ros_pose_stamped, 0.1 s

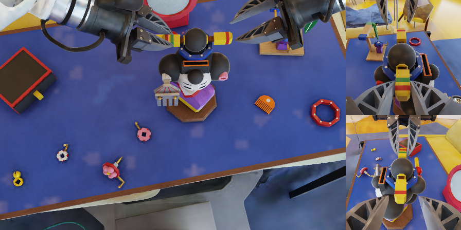R 430 -153 458, 7 81 -58, 100 -9 -1, 37. L 442 -13 439, -12 -81 -57, -99 14 1, 17. Camera 78 31 1036, 34 -5 -94, -15 -99 0
right_pose: {position: {x: 0.4297, y: -0.1532, z: 0.4578}, orientation: {x: -0.656, y: -0.599, z: -0.336, w: 0.313}}
right_gripper: {position: 0.0366}
left_pose: {position: {x: 0.4419, y: -0.0133, z: 0.4391}, orientation: {x: 0.582, y: -0.669, z: 0.299, w: 0.352}}
left_gripper: {position: 0.0166}

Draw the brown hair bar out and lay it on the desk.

right_pose: {position: {x: 0.4289, y: -0.1490, z: 0.4540}, orientation: {x: -0.661, y: -0.599, z: -0.333, w: 0.306}}
right_gripper: {position: 0.0305}
left_pose: {position: {x: 0.4418, y: -0.0133, z: 0.4390}, orientation: {x: 0.582, y: -0.669, z: 0.299, w: 0.352}}
left_gripper: {position: 0.0000}
